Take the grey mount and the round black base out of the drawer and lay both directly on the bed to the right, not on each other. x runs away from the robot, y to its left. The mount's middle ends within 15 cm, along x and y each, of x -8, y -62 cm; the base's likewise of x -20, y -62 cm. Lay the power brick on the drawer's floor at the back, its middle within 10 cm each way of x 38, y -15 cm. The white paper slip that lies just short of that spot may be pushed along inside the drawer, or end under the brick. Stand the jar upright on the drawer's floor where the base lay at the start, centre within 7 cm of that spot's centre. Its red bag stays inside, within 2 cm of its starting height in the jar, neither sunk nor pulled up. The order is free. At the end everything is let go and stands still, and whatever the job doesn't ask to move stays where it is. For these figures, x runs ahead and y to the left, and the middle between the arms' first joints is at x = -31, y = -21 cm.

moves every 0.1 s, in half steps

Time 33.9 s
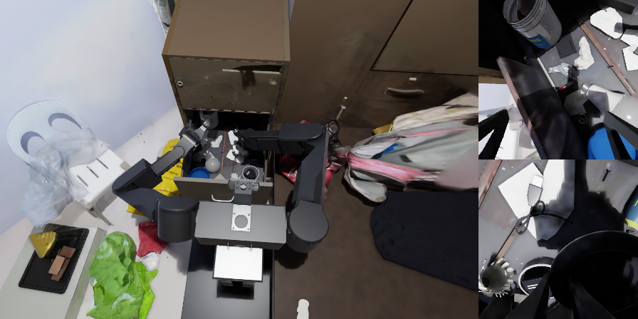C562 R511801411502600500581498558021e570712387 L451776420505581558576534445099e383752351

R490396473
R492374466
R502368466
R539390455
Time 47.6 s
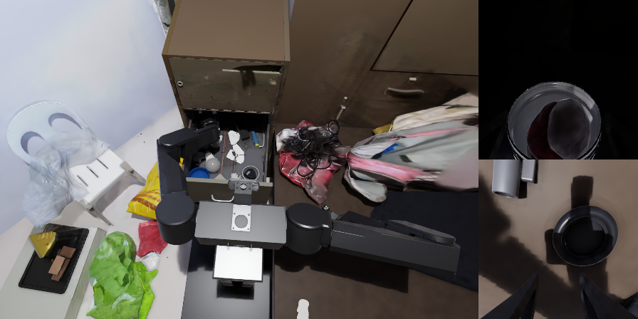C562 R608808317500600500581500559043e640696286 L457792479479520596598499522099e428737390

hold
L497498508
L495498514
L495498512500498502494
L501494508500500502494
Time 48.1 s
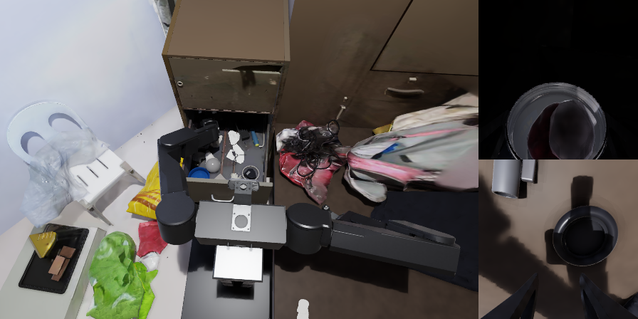C562 R608808317500600500581500559043e640696286 L456793481479521595598500522096e428737390

L506494506500500500488
L502492506500500500488
L502492506500500500494
L502492504502500500494
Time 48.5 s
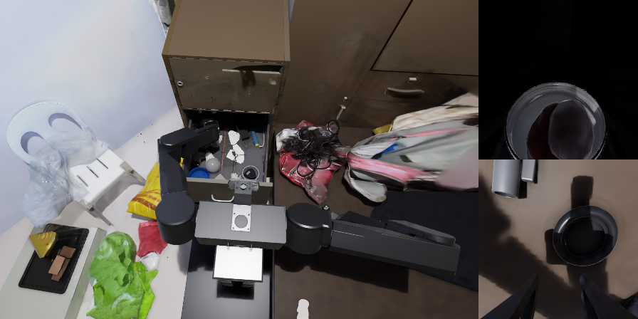C562 R608808317500600500581500559043e640696286 L456793481479521595598500522095e429737390

L508480499504504500494
L512466493506506500504
L515454489508508499500
L505446492510508501500
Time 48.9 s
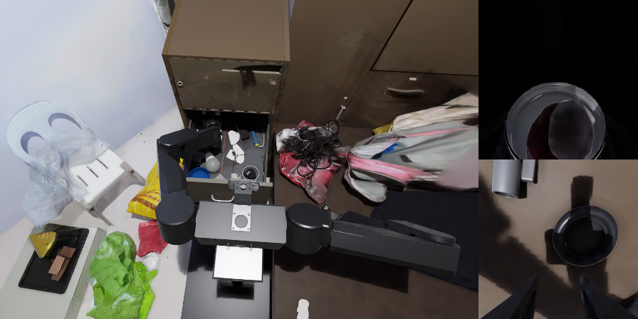C562 R608808317500600500581500559043e640696286 L461792478484520597599499517095e428736390

L488450503510502501500
L487456511508500499500
L491464515
L489466515
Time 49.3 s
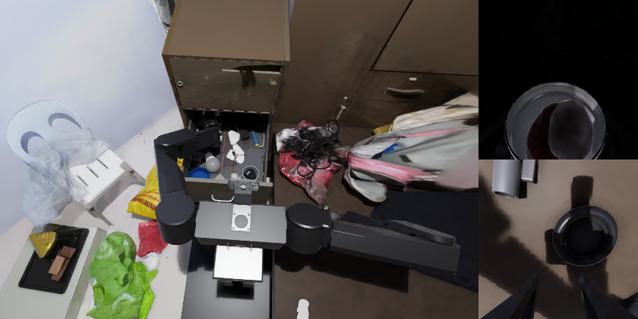C562 R608808317500600500581500559043e640696286 L462790476485518597599500515095e425736389

L485464515506498500500
L485464515506498500500
L485464515506498500500
L485464515506498500500
L487464515506498500500
L489472513
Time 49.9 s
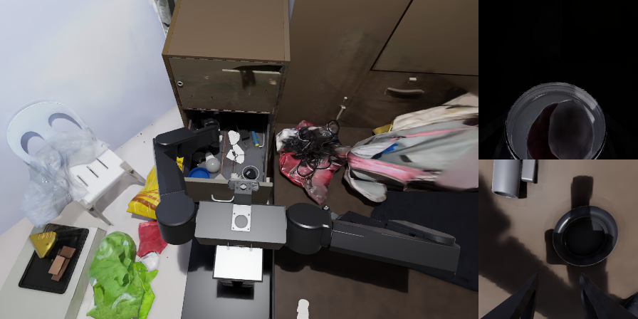C562 R608808317500600500581500559043e640696286 L460787478485517597599500516095e425734389

L496488506
L498496502
L498494502
L498496502
L498496502
L498496502
L498496502
L498496502
L498496502
L498496502
L498496502
L507496487500506500500
L518494473500512500500
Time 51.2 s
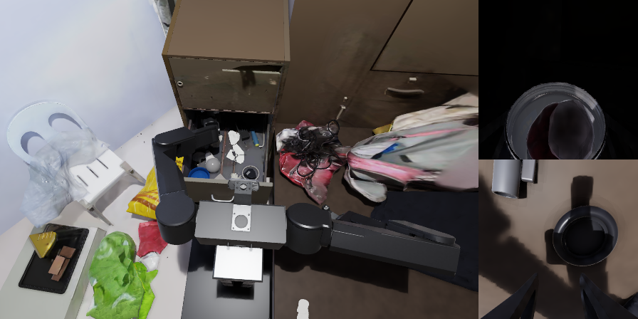C562 R608808317500600500581500559043e640696286 L461786477487516598599499514095e423733389

L536494445500526500500
L555496426500536500500
L572494403496544498500
L587488390496550498500
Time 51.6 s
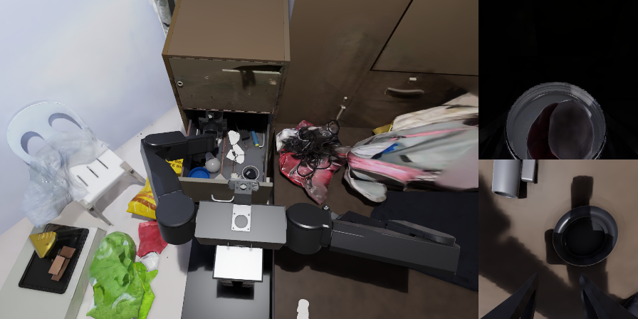C562 R608808317500600500581500559043e640696286 L470784462511515598599501489095e415730387

L599478387496550498500
L597478387496546500500
L603480393496546500500
L603484395494546500500
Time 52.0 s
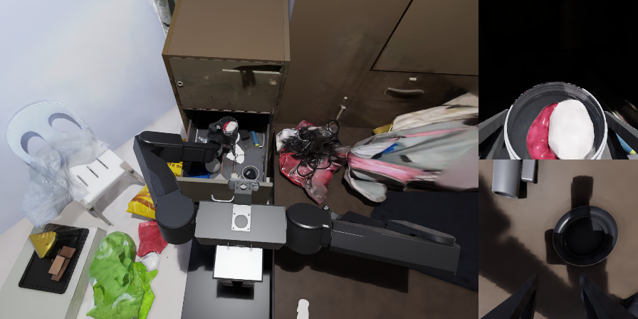C562 R608808317500600500581500559043e640696286 L486780444538516591592501462095e412725386

L608488404494544500500
L618492408494546500500
L628496411496546500500
L628500413496544500500e560508522
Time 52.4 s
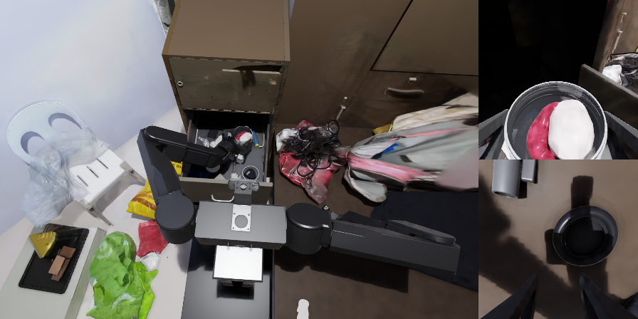C562 R608808317500600500581500559043e640696286 L509778426565519573575502433095e419722390

L598526435496532500500e551534513
L567556457494516498500
L540574475494506500500
L527570484
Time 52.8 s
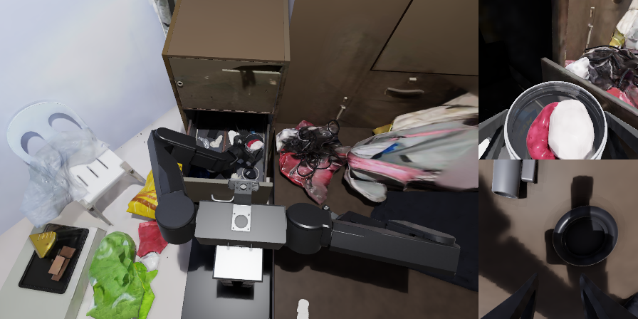C562 R608808317500600500581500559043e640696286 L520784420573519566567500425095e426728391

L513558491e511554491
L509556489e505556488
L507542487494500498500
L507520491
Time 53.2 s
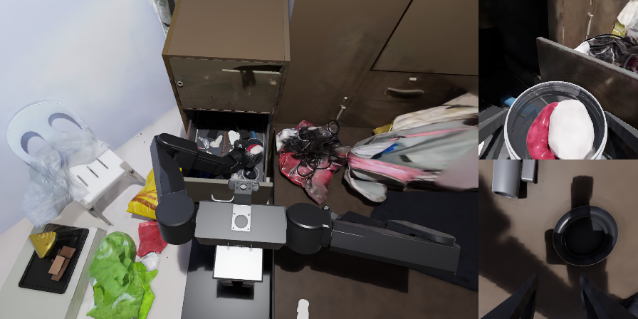C562 R608808317500600500581500559043e640696286 L520793419573520565566501425095e426735390

L510504497
L510504495
L510504495
L510504495
L510504495
L510504495
L510504495
L510504495
L510504495
L510504493
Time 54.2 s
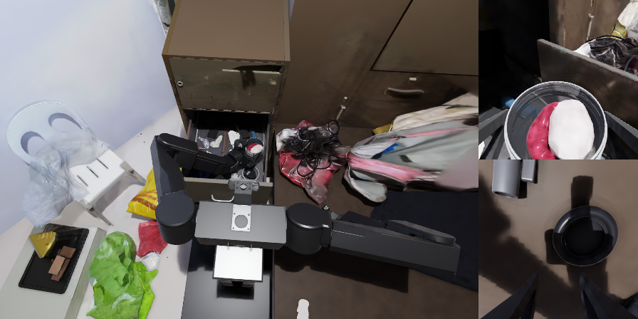C562 R608808317500600500581500559043e640696286 L520792420573520565566501425095e426735390

L507506491
L505506492
L505506492
L505506492498500498514
L505506492498500498506
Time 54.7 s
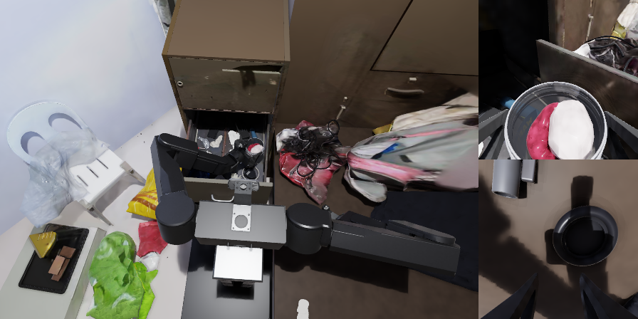C562 R608808317500600500581500559043e640696286 L520792420573519565566501425097e427735390

L505506492496500500505
L505510490
L505508490
L505506490
L497484492
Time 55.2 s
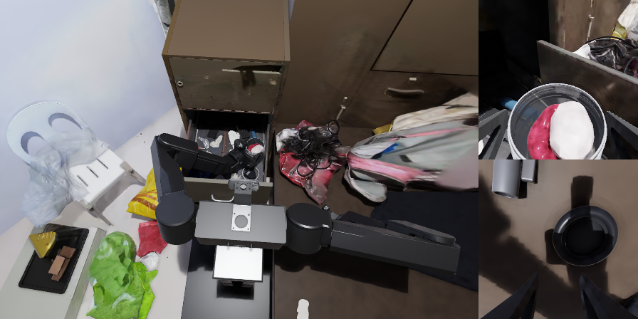C562 R608808317500600500581500559043e640696286 L521792420573519565566501425099e427735390

L490460495
L467422480
L438398476
L436416466e414452476
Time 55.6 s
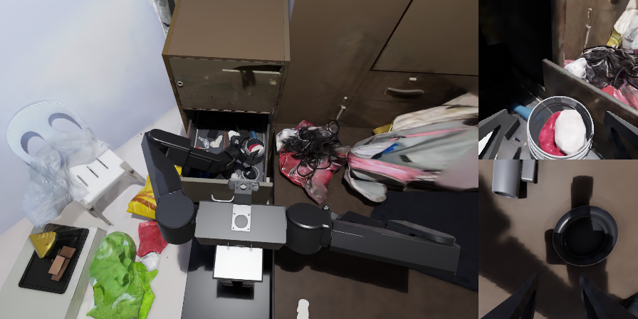C562 R608808317500600500581500559043e640696286 L514778416573520565566501425099e419726389

L453440463e432472475
L478472471
L489492485
L494496498
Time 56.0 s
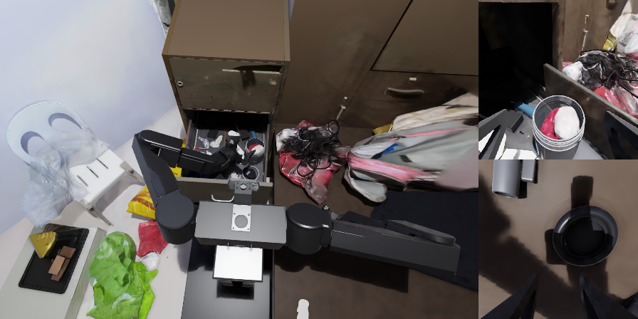C562 R608808317500600500581500559043e640696286 L511773412574520564566499424099e412724387

L492498501
L494496500
L492498501
L494498500
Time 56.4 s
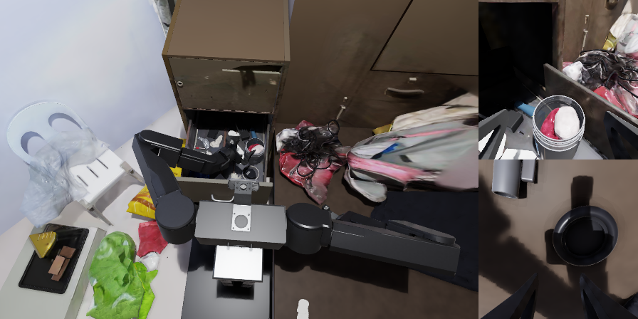C562 R608808317500600500581500559043e640696286 L511773412574520564566499425099e412724387

L492496501
L494496500
L494498500
L494498500
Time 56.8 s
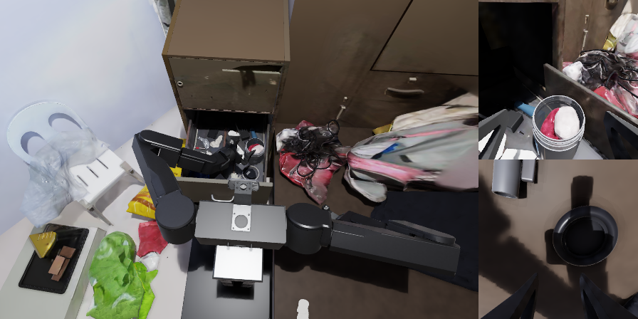C562 R608808317500600500581500559043e640696286 L511773412574520564566499425099e412724387

L494496500
L494496500
L494496500
L494498500
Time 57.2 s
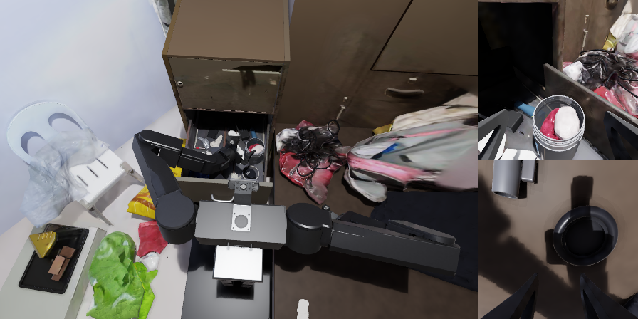C562 R608808317500600500581500559043e640696286 L511773412574520564566499425099e412724387

L494496500
L492496501
L492496501
L492498503
L492498503
L492498503
L492498503
L492498503
done
